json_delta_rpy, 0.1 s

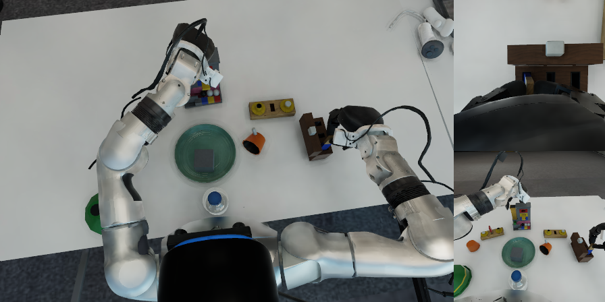R 250 -305 118, -11 31 -95, 99 6 -9, 7, tips -21 75 119, -21 97 120, -53 48 55. L 427 39 201, -1 24 -97, 80 -58 -15, 83, tips 33 33 121, 35 134 118, 58 47 55. Camera 61 -17 725, 29 -3 -96, -10 -100 0

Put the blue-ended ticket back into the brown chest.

{"right": {"position": {"x": -1.1, "y": 0.8, "z": -1.8}, "rotation": {"roll": -0.6, "pitch": -1.6, "yaw": 0.0}, "grip": 0.00}, "left": {"grip": 0.94}}
